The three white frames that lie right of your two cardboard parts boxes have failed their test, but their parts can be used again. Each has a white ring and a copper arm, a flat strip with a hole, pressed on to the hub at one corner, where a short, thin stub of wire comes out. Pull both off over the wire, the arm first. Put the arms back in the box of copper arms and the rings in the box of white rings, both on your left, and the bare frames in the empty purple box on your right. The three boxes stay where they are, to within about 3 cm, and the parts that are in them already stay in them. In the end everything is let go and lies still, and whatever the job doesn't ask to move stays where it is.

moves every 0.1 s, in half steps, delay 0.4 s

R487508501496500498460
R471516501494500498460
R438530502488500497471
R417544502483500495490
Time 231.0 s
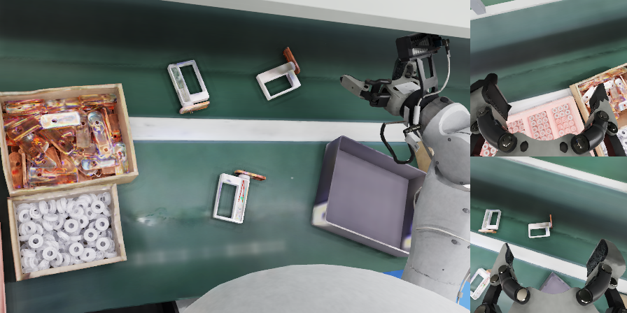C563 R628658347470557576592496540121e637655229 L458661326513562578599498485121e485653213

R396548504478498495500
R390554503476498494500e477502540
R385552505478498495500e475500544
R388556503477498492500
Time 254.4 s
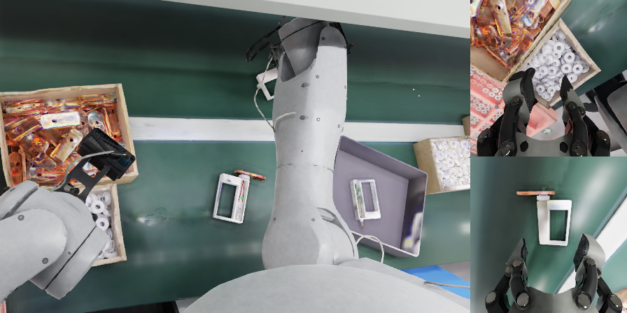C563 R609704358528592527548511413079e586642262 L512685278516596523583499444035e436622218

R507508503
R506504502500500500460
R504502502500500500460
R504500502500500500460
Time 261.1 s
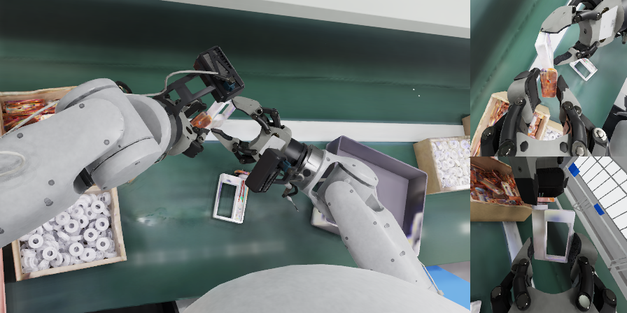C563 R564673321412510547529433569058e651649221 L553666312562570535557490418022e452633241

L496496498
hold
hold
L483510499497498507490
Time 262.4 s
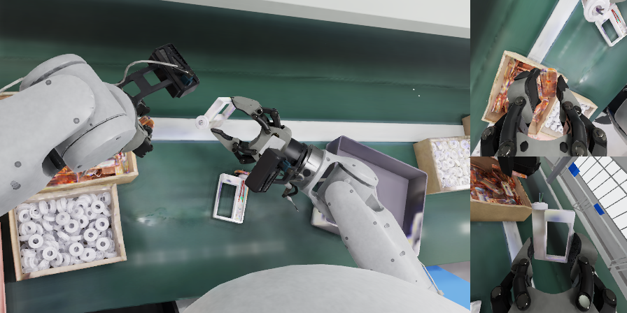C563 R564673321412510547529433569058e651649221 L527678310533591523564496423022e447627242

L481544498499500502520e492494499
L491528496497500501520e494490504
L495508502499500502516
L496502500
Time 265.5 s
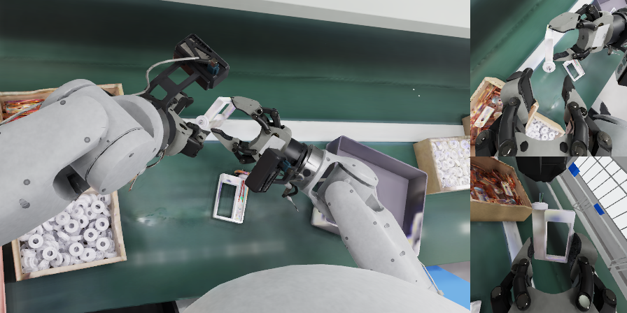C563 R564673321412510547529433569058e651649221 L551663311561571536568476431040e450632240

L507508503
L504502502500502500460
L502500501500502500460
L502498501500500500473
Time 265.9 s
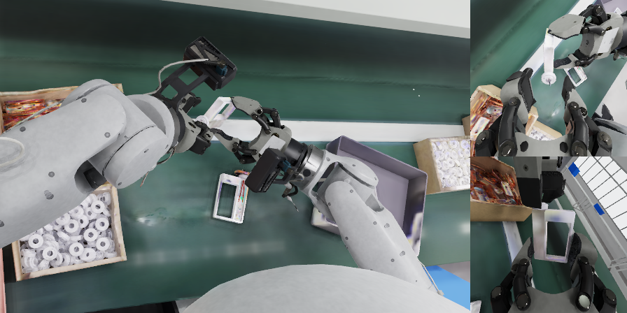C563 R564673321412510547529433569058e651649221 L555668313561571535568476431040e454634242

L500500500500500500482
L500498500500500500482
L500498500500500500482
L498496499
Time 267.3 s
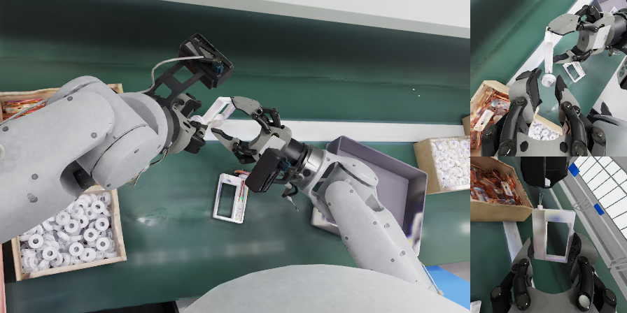C563 R564673321412510547529433569058e651648221 L551663311562571535567476430019e451631241

R515502495489504500490 L486508487496496505490
R530504491477508499490 L473514476493492510490
R562502483456514496490 L451528451488484519490
R586502476439520496490 L434540431482478527490
R601502471434528496490 L426550419479478530490
R605504468432532497490 L424554418480476531490
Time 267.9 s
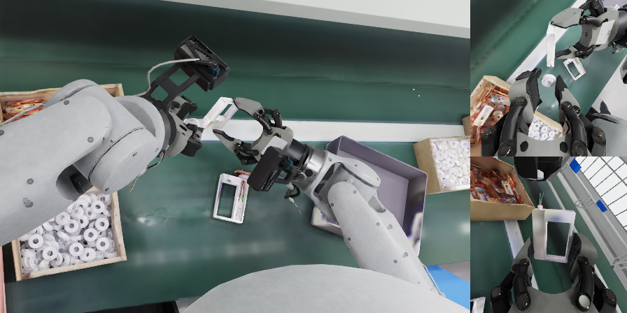C563 R567674320414514548531440573058e652647217 L548664309558574535571477433019e448630239

R605504468434538498490e537458459 L423564420483474530490
R608506472436544497490e556448471 L428570419486476529490
R611516463436546492490 L435576427487480525490
R608514465440550492490 L445578435490486519490
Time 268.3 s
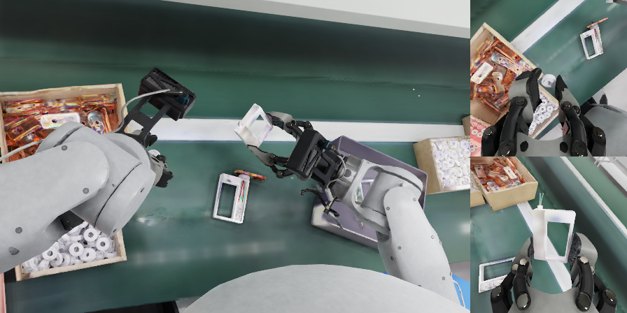C563 R586676314424542549545480587058e655643208 L532674294534588532586485451019e444628234

R605516467447556493490 L460570455493492512490
R606516471453560493490 L474564469496496505490
R604518470457564493490 L487542486499498502518e505512467
R604518470460568492490 L492528488497500501518e506514475
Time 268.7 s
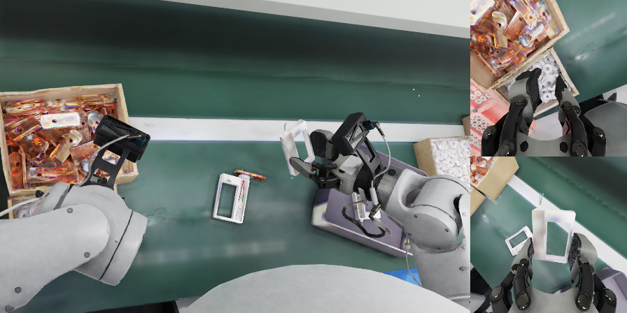C563 R608678309444567548574516565058e660636201 L519688281513595529594498466019e440626227

R602520469468570493490 L499512497498500499514
R605524473476572490490 L500504500
R601532471479570489490e502492490
R594536473481568490490e512488498
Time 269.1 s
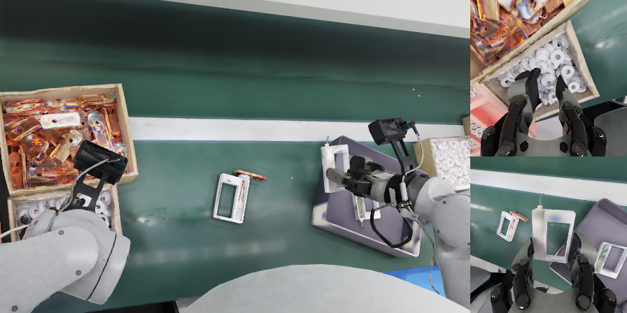C563 R631683302471586542596525515058e660634198 L515698277510596527595499467032e440627222

R577550478487548490490 L503488503
R553562483492530494490 L504476506
R527564488496514498490 L510452513e505504509
R511558494 L513436516e506504518
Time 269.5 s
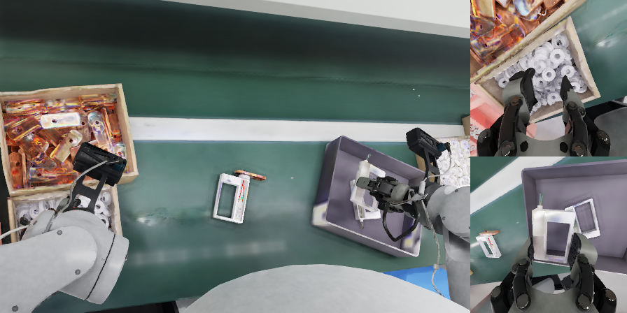C563 R653689297499593536590516460058e658635196 L515698276510596526595499467035e440628221

R502540496499500502517e496504500 L515446515
R499522497499502502517e501500503 L510460513
R499508502500500500514 L505480509
R498504499 L503492508
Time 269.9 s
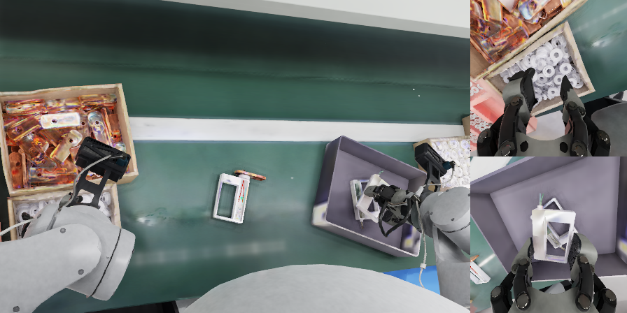C563 R661701294506594532585512449058e657636196 L516690277510596525595499468035e441628223

hold
hold
hold
R497486501500500500507
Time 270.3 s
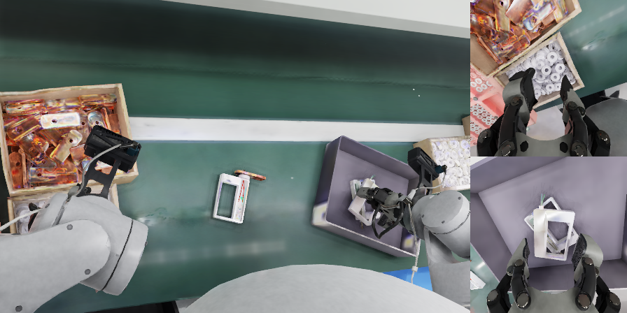C563 R661704294506595532585512449073e657636196 L518685279510596526595499467035e441628226

R497470501500500500507
R491446501505500493500
R483432499508498486500
R448442495518496468500
R420456494528494453500
R375480482532488459500e440510453
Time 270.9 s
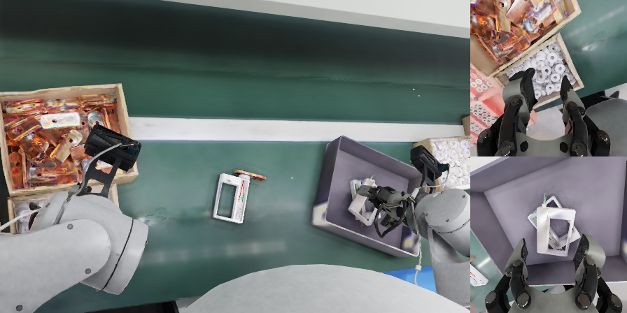C563 R660698294507594533585511448079e657635195 L518685279510596527595499467035e441628226

R364492482533486462500e413524450
R354506475528486481500
R354510480524480495500
R366514478512478507500e421498456
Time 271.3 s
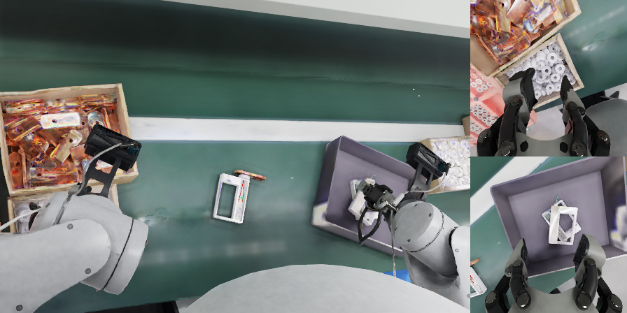C563 R648687295534578552588493452079e654633189 L518685279510596527595499467035e441628226

R367518476500478515500e418498459
R375520477482482521500
R373522481468480523500
R381514493459482524500e408548533
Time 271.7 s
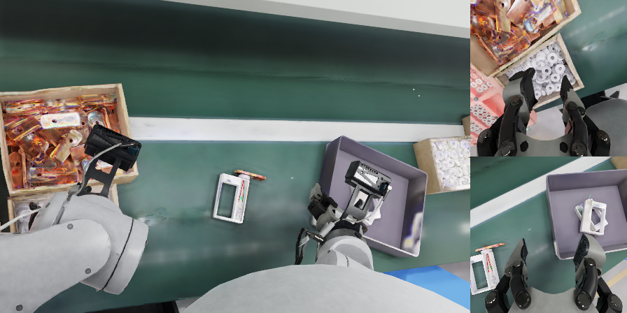C563 R619687292531564570593493464079e640636182 L518685279510596527595499467035e441628226

R389514496449484522500e377556550
R419508501460494518500
R445500512477496512500
R473500506490498504500
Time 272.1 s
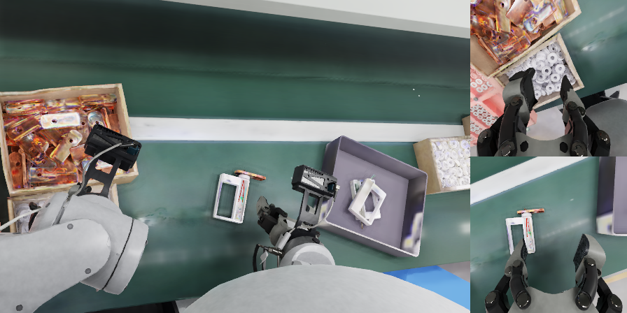C563 R594693286511582556598501480079e626640183 L518685279510596527595499467035e441628226

R492498508e480502507
hold
hold
hold
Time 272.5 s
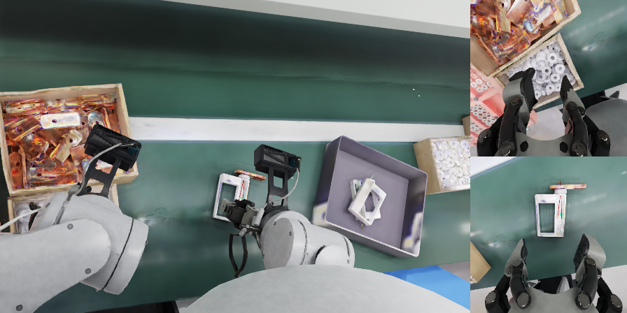C563 R582695286502593538598505483079e612647190 L518685279510596527595499467035e441628226

hold
hold
hold
hold
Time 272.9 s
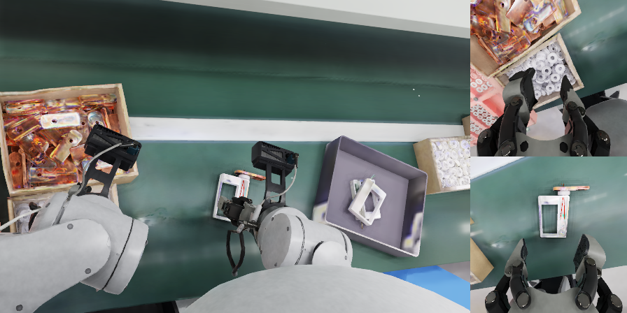C563 R582695286502593538598505483079e610647191 L518685279510596527595499467035e441628226

R501508503
R501514507
R503528514e481498503
R504538521e478502506
R503546519
R504546521
R503536519
R501526513
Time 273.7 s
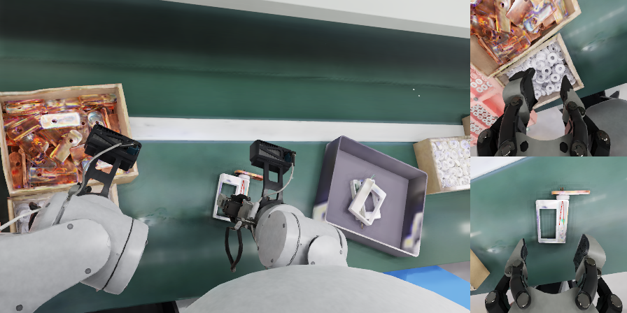C563 R582700289502593538598505483079e609648191 L518685279510596527595499467035e441628226

R499516508
R499510506
R498502504499498502460
R499500502500498500460
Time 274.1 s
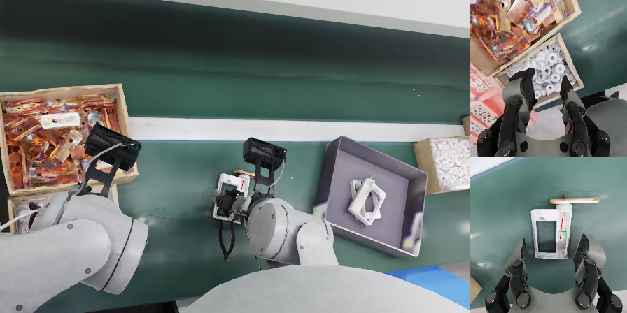C563 R583708292502593538598505483079e608649194 L518685279510596527595499467035e441628226

R501498503500500500460
R499498502500500500460
R499498502502500501460
R499500502502500501460
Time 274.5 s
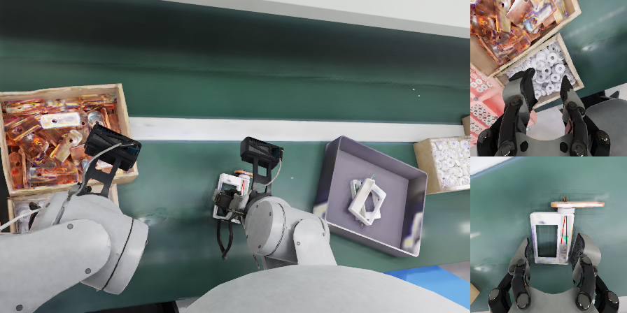C563 R583709292501593537599505484060e608649194 L518685279510596527595499467035e441628226

hold
hold
hold
hold
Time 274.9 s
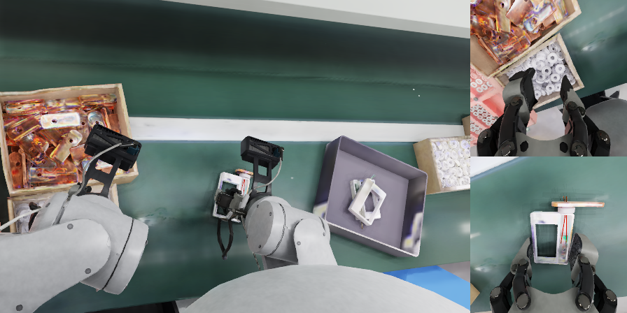C563 R583709293501593538599505484060e608649194 L518685279510596527595499467035e441628226

R500488500 L500500500500500500511
R501476498 L500500500500500500511
R497456503502492501490 L500500500500500500507
R491444505505486504490
R484440517514466508490
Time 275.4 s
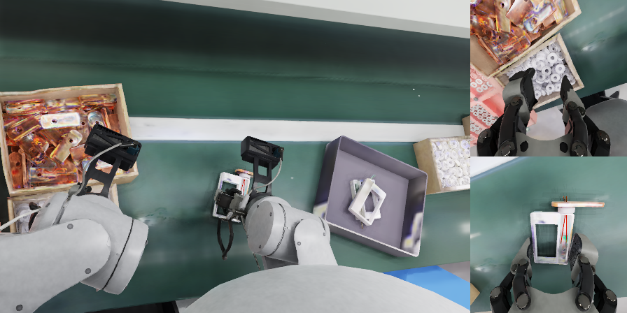C563 R583708292501593538599505484060e608649194 L518685279510596527595499467039e441628226

R477446523519446510490
R479456528528436510490 L507490509503508497500e492488508
R481460533534432512490e587498511 L514482519506516492500e487482510
R485468531538434507490e589492511 L525464539513530486500
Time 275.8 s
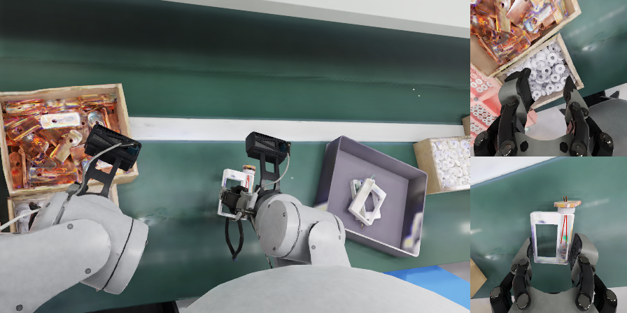C563 R579697294489590542599511504060e615650195 L518685279510596527595499467045e441627226

R486470533545438506490 L533448555518540479500
R481476529550440506490 L538438568524546475500
R484482528552446505490 L538436575528546475500
R480486526557450505490 L540438574532544477500
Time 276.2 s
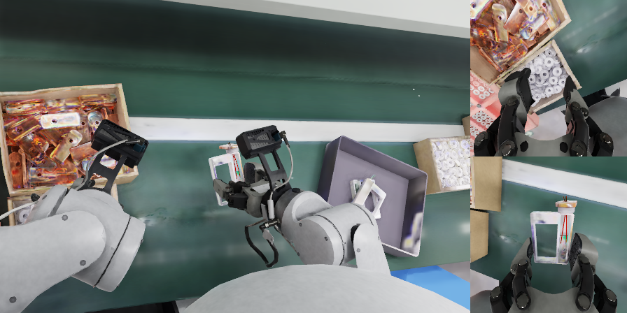C563 R573689300461577550587513548060e629649197 L521681283520594529589495454045e439625227

R480486531562454502490 L539438571534542477500
R478490527565460501490 L544452560527530483500
R476492527568464503490 L546464554521520487500
R475498524568472505490 L559480536512512492500
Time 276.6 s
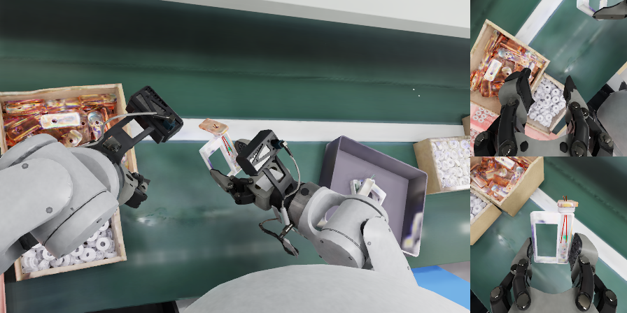C563 R567683306435552555559490580060e644647202 L532668296548581534565493424045e437622229

R476498527566478504490 L554494527
R480500517547484502490 L545498512
R487502514530488502490 L531500509
R492500508514494502490 L514502504e515514506
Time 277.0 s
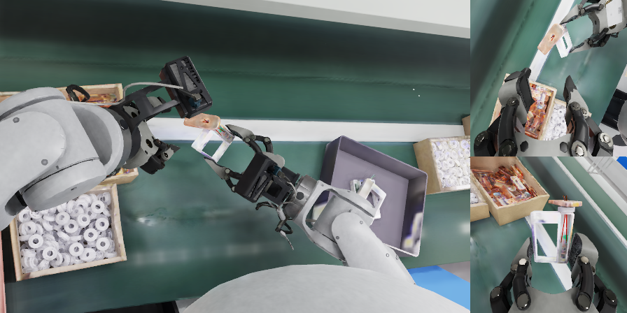C563 R562679312419520555540450577060e652646211 L541661307561570536551500414045e440623235

R496500505 L504500500
R496498500
hold
hold
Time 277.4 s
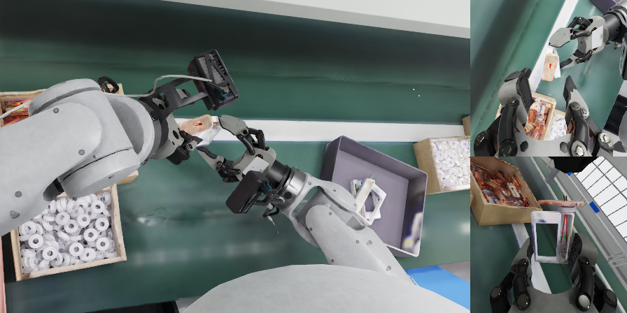C563 R560679315414506551535433565060e651648218 L548660309562570536550500413045e445627239

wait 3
L506506502504504502500
L509512504507508505500
L516524509508510506500
L522530514510512507500
L523530512507508505500
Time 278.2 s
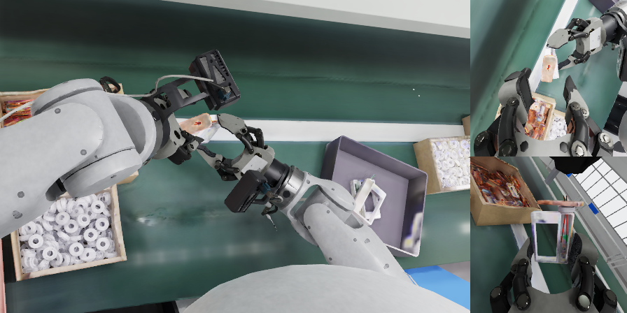C563 R559679315414505551535433565060e651648218 L548661309562570536549501413045e447628240

L521524511504506502500
L513514505
L507508505
L503502503502500501460
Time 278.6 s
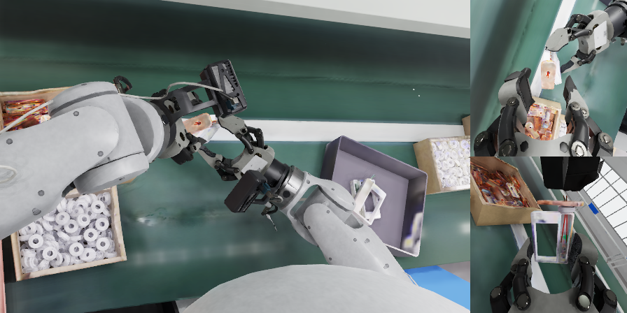C563 R559679315414505551535433565060e651648218 L552666312561570536543508410045e449630242

L502502501502500501460
L500500500500500500468
L501500498500500500477
L501500498500500500478
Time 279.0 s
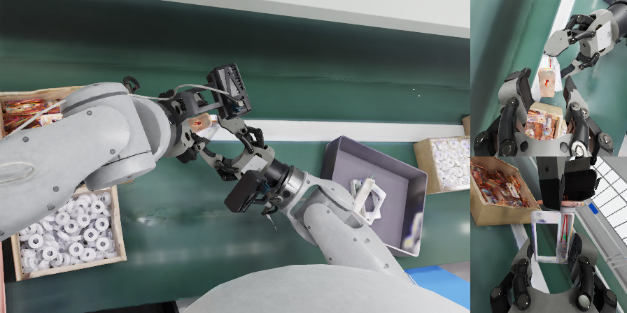C563 R559679315414505551535433565060e651648218 L554668312562570536541509409032e451631243

L501500498500500500478
L499496497
L497494497
L489484491
L481476488
L479476489
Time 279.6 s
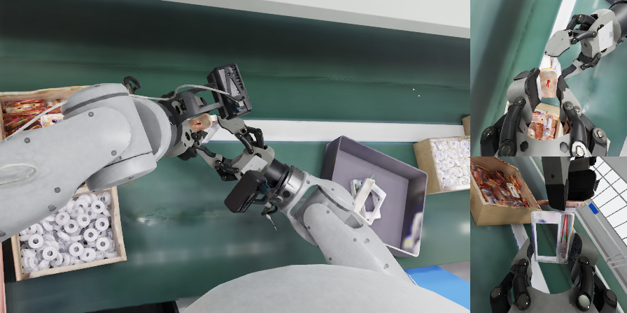C563 R559679315414505551535433565060e651648218 L554668312561570536542510410023e451630243

L480480491
L486490496
L495498502
L497500501
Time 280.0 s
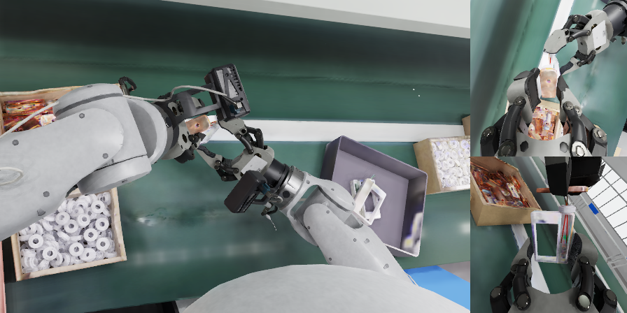C563 R559679315414505551535433565060e651648218 L551664310562570536541510409023e448629242

hold
hold
L482506501496498505490
L465512500492498509490
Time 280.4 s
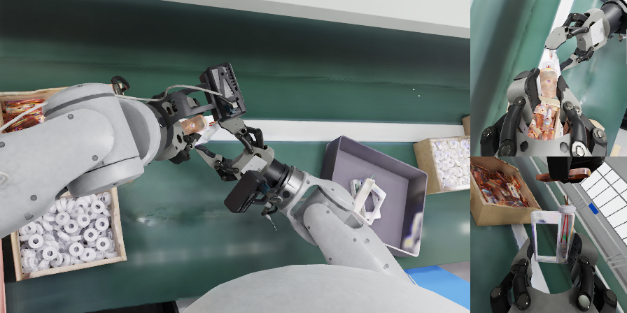C563 R559679315414505551535433565060e651648218 L550663310562570536541510410023e446627241

L430524501488498519490
L403532502483498525490
L387542504481496529490
L386548504481494529490
L387560500479494528490e485486489
L392566500480496526490e492492492
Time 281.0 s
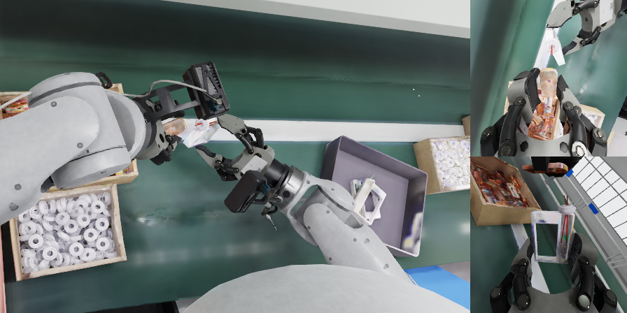C563 R559679315414505551535433565060e651648218 L537668308552580528541505409023e443624240

L407570500484496522490
L418572500489496517490
L442568497493498510490
L462562497496498505490
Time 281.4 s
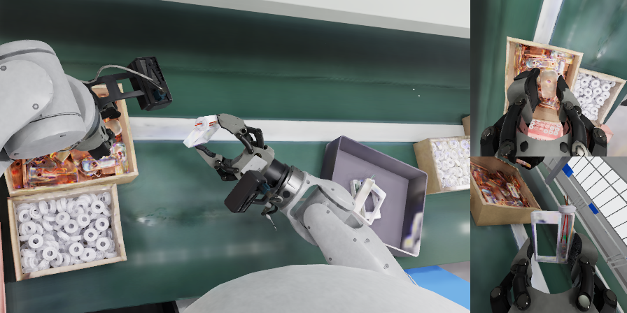C563 R559679315414505551535433565060e651648218 L514680308534592517542501409023e440620239

L483540495497500501520
L493524497497500501520
L500510500500500500516
L500504500
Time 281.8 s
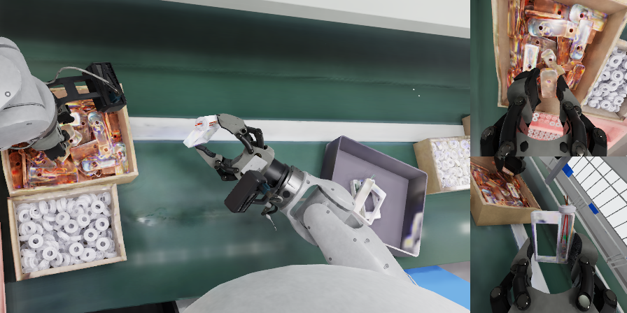C563 R559679315414505551535433565060e651648218 L502693308526596513544500410023e439620237

hold
hold
hold
L502486501
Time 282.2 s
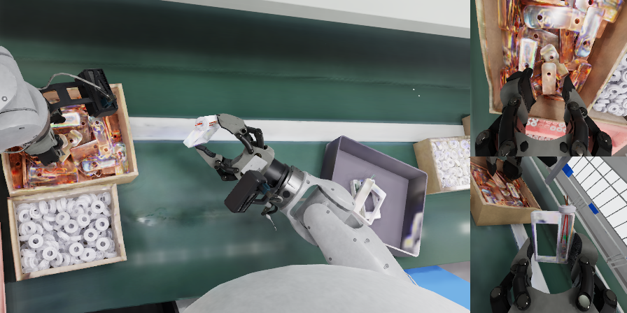C563 R559679315414505551535433565060e651648218 L501696308526596512544499410041e439621237

L506472501
L526444505502496494500
L542424505504492491500
L568416505508484482500
L585416504509478473500
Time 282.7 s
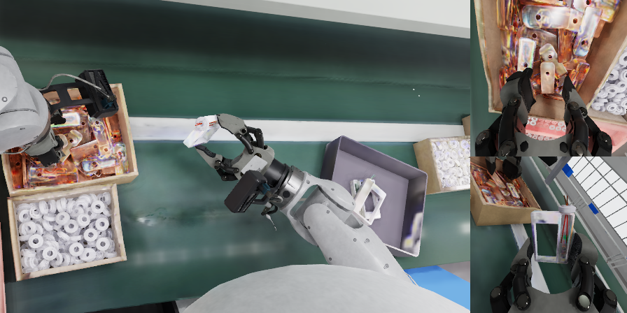C563 R559679315414505551535433565060e651648218 L502694307526596512544499410041e439620237

L598424498508478466500
L606430497507478462500
L608436496506478461500
L610440497504478460500
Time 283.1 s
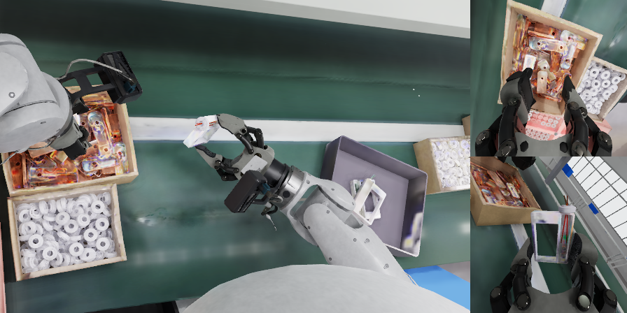C563 R559679315414505551535433565060e651648218 L514678308536591519555496416041e439620237

L598458500503482467500
L584474501502488475500e546550500
L556490502501494487500e538536503
L534498501501498494500
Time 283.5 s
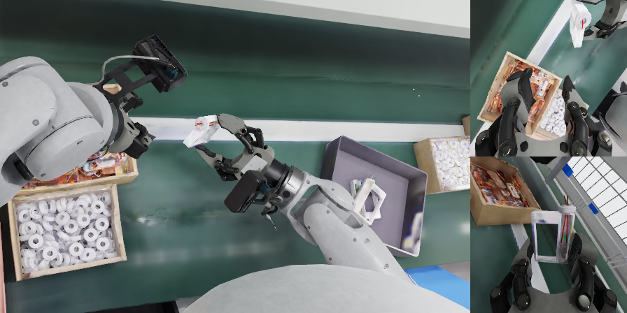C563 R559679315414505551535433565060e651648218 L536664309555577532566483427041e443626236

L514504504
L504502502
hold
hold
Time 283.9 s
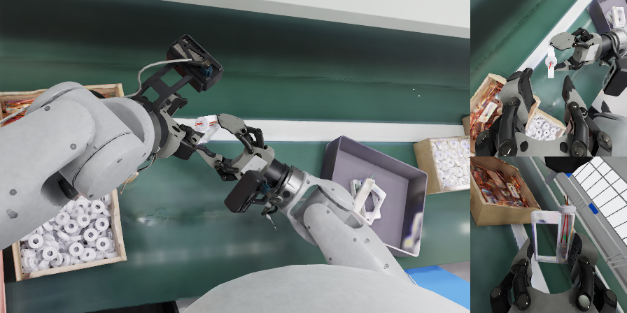C563 R559679315414505551535433565060e651648218 L548661309562570536568476430041e449632236

hold
L505506504
L512512507
L521520511499500502500
L529526514
L527526514
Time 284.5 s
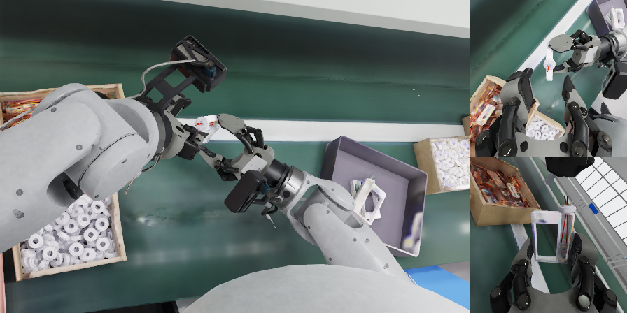C563 R559679315414505551535433565060e651648218 L549661310562570536568476431041e451633237

L523524512499500502500
L516516509
L509508504
L503502503502500501460
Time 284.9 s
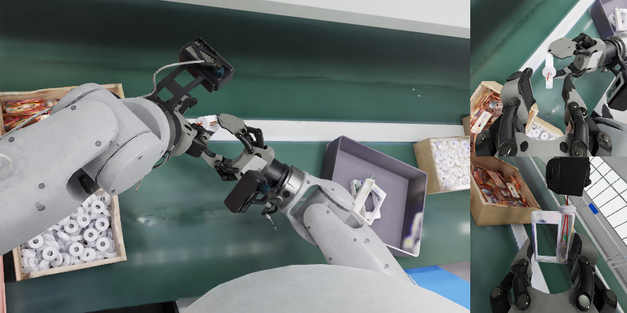C563 R559679315414505551535433565060e651648218 L554666312561570536568476431041e454635239

L501500503502500501460
L502500501500500500472
L502500501500500500482
L502500501500500500482
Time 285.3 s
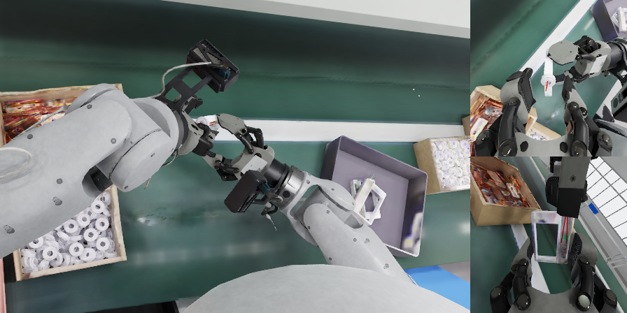C563 R559679315414505551535433565060e651648218 L555668313560571536569477431027e456636241

L500500500500500500482
L498496499
L497494497
L488484493
L479476487
L479476487
L481480488
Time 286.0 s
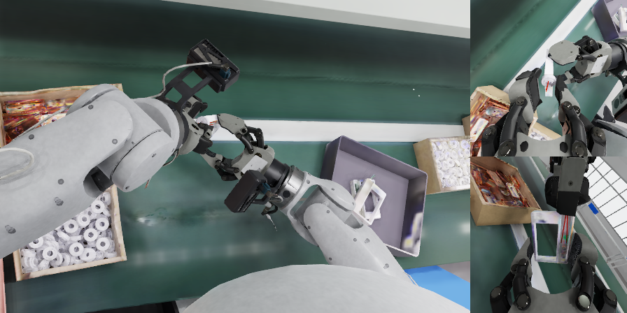C563 R559679315414505551535433565060e651648218 L555668313560571537569477431019e456636241

L488490493
L494498498
hold
hold
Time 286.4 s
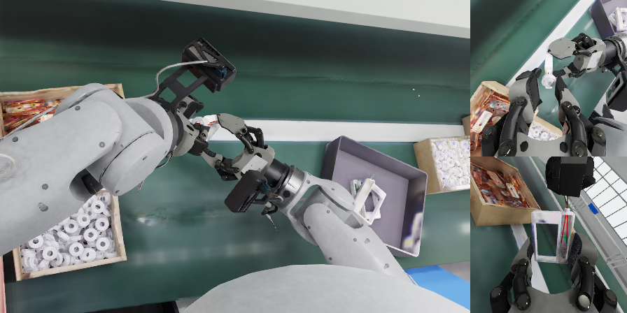C563 R559679315414505551535433565060e651648218 L552663311560571536568477431019e453635239

hold
R519500497487504499490 L485506489496498505490
R535500493477506497490 L472510479492494508490
R573498486458512495490 L447520460485488515490
R600498479440516494490 L427530443480484522490
R618498474434522492490 L413534433478484526490
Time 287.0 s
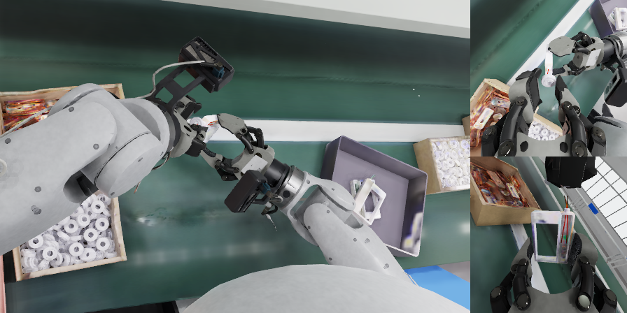C563 R560680315415507552536435568060e653647217 L550664310559572536569477432019e451633238

R625498472432528491490 L409538429478482527490
R627500471434534492490 L410546431479480530490
R626502473437538491490 L412552430481480529490
R626506473439544489490 L415558429482480527490
